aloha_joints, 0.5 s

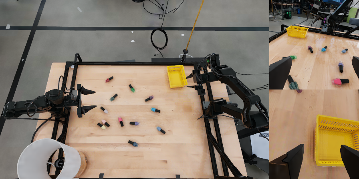R joints -76 57 33 -43 -37 -80, 170 -313 118, 14 66 -74, 96 10 27, 47. L joints 6 0 6 -13 -4 -7, 32 232 180, 16 -98 -14, -98 -18 12, 80. Camera -296 10 1035, 41 0 -91, 1 -100 0
[0.112, 0.009, 0.097, -0.223, -0.064, -0.122, 1.00, -1.319, 0.988, 0.575, -0.759, -0.653, -1.396, 0.59]

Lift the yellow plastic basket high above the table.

[0.112, 0.009, 0.097, -0.223, -0.064, -0.122, 1.00, -1.337, 1.036, 0.553, -0.706, -0.673, -1.395, 0.58]
